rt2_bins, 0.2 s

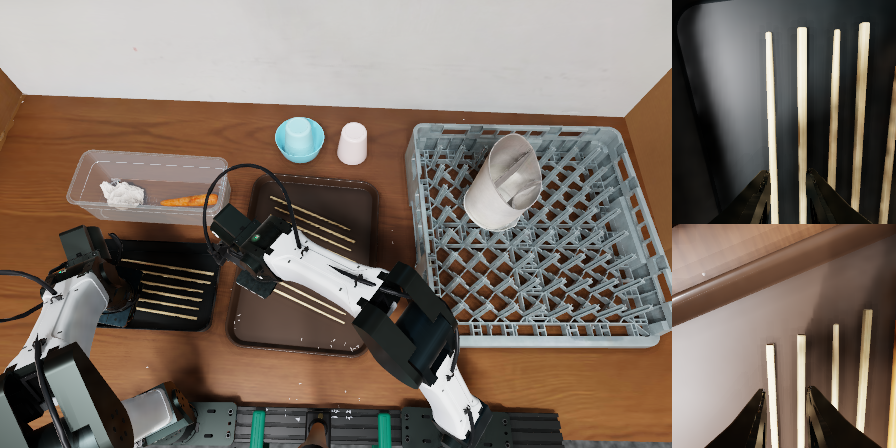R 273 123 59, 12 17 -98, 90 -43 4, 18. L 217 387 50, 15 21 -97, 98 -16 12, 17. Camera 8 -4 869, 43 -2 -90, 2 -100 3

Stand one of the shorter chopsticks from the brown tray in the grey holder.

0 127 127 124 126 130 128 208 128 128 129 129 128 128 208
